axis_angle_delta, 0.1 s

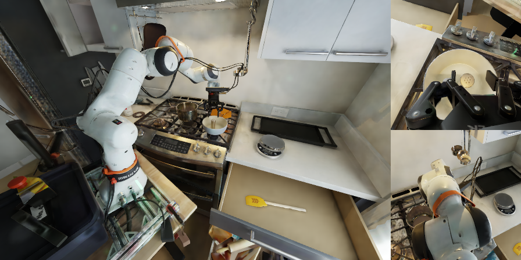R 601 -33 162, -46 -39 -80, -65 76 1, 61. Camera -74 -518 648, 58 57 -59, 69 -73 -2

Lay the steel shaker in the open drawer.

position: 0.4 0.1 -2.8; rotation: 0.13 -0.98 -0.11 1.1; gripper: 6.1
